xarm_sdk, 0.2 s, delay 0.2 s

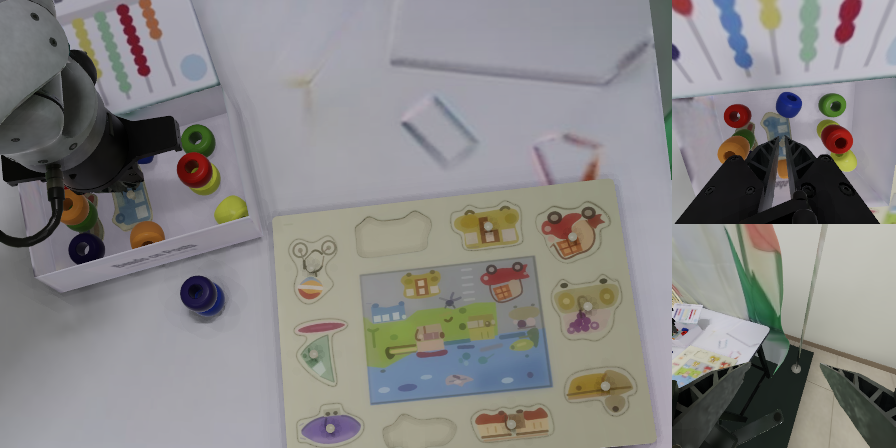R 354 -396 328, 75 31 -58, 38 -92 0, 78. L 417 300 38, 0 0 -100, 21 -98 0, 6. Camera 154 6 858, 27 13 -95, 4 -99 -12
right.set_servo_cartesian([354.0, -396.4, 327.5, -179.9, -54.6, 22.3])
right.set_gripper_position(850)
left.set_servo_cartesian([416.6, 299.8, 38.3, -179.7, 0.1, 11.9])
left.set_gripper_position(66)

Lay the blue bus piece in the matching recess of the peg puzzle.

left.set_servo_cartesian([416.9, 299.6, 90.7, -179.6, 0.3, 11.9])
left.set_gripper_position(0)
